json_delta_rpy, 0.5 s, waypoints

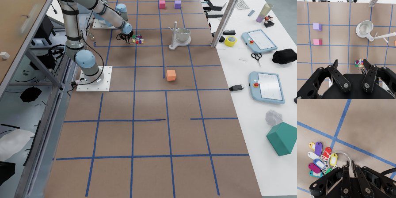R 231 56 13, 1 1 -100, -91 -41 -2, 14. L 506 257 391, 12 -1 -99, 4 -100 2, 88. Camera 424 -1117 998, 0 49 -87, 100 -1 -1

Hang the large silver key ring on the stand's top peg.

{"right": {"position": {"x": -0.3, "y": -0.3, "z": -0.2}, "rotation": {"roll": -0.5, "pitch": 0.7, "yaw": 0.2}, "grip": 0.19}, "left": {"position": {"x": 0.0, "y": 0.0, "z": 0.1}}}
